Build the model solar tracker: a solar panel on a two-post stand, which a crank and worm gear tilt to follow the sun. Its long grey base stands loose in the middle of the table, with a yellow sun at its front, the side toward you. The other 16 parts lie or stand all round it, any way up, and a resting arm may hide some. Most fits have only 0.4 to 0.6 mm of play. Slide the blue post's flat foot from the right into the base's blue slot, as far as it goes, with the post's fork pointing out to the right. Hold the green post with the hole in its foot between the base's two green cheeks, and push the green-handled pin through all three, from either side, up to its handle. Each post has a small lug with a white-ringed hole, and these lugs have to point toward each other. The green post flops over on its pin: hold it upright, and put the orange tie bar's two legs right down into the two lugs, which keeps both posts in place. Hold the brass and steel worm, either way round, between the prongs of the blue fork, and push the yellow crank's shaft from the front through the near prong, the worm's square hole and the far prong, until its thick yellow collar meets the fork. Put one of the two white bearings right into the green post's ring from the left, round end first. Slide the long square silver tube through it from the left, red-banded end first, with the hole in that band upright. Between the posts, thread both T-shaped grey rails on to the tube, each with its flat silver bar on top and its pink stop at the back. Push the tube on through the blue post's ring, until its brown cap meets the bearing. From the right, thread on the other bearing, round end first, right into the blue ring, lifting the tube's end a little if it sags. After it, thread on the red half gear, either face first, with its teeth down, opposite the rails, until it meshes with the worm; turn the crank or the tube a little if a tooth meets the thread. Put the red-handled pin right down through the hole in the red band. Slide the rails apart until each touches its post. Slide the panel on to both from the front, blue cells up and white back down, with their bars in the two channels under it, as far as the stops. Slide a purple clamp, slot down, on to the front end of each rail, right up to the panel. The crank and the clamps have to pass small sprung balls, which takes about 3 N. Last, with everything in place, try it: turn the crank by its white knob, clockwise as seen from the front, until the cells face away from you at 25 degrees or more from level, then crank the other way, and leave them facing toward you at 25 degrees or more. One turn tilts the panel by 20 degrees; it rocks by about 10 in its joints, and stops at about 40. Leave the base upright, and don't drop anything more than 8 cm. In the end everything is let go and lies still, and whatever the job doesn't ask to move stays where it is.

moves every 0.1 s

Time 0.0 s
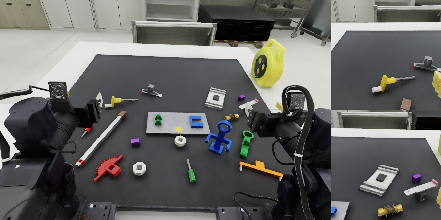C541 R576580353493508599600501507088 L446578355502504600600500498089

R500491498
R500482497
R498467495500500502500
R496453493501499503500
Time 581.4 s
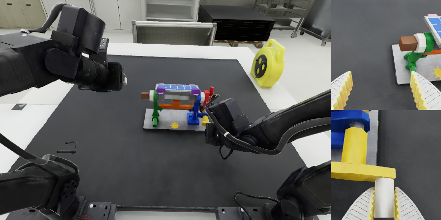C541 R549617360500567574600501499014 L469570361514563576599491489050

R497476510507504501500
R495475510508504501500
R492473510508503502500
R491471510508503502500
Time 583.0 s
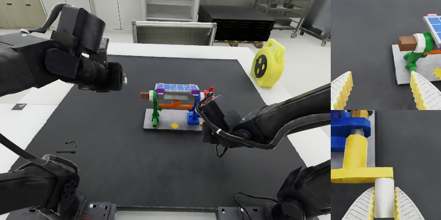C541 R548615359509567574600493495014 L469570361514563576599491489050

R463478511506496510500
R461478511506496511500
R459477511505495513500
R458478511505495514500
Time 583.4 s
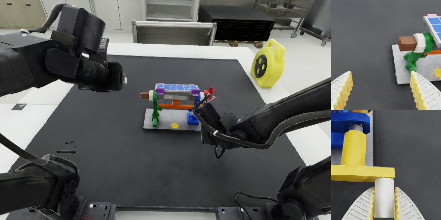C541 R548616359512566574599489494014 L469570361514563576599491489050

R456479510505495515500
R454481510505494515500
R453481510505494516500
R454480510505493516500
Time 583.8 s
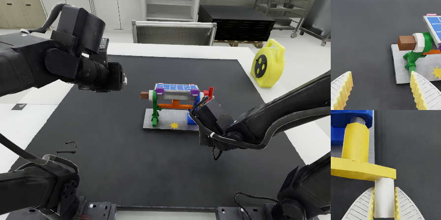C541 R547618359513567573599489493014 L469570361514563576599491489050

R455479509505493515500
R456481509505493515500
R456482508505493514500
R458483508504493514500
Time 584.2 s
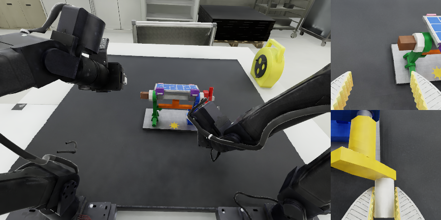C541 R545620358511568572599491494014 L469570361514563576599491489050

R460483508504493513500
R462482508505494512500
R467483508505495510500
R474485509505496508500
